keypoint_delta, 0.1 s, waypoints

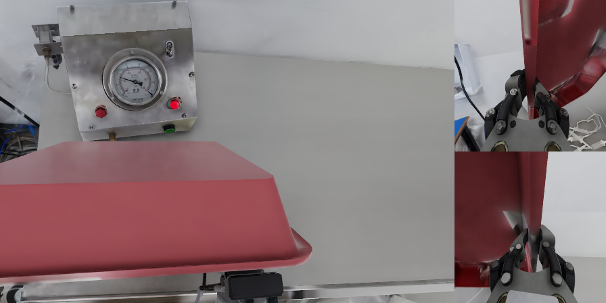R 122 517 98, -4 -52 85, 100 0 4, 14. L -205 556 92, 38 -42 82, 92 16 -34, 3. Camera 862, 16 95 28, 99 -17 0

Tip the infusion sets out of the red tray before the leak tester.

R502498501518500502491501500 L500497499495498502504499499
